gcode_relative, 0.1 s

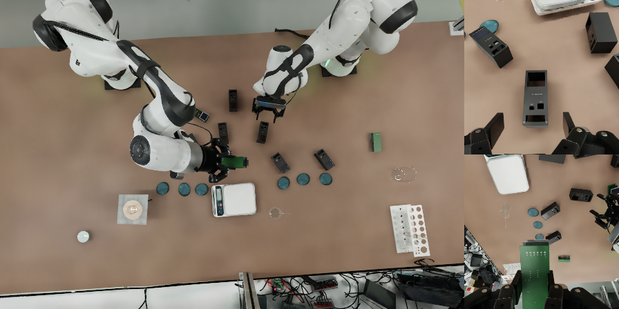R 498 -32 496, 6 61 -79, -100 10 0, 35. L 280 140 87, 57 -14 -81, -25 -97 -1, 74. Camera 584 -39 1525, -11 1 -99, 7 100 0

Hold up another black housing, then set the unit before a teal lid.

T1 G91 G1 X0.0 Y0.0 Z0.0 A0.0 B0.0 C0.0 S0.0
T2 G91 G1 X6.0 Y-1.1 Z-6.6 A0.0 B0.0 C0.0 S73.6
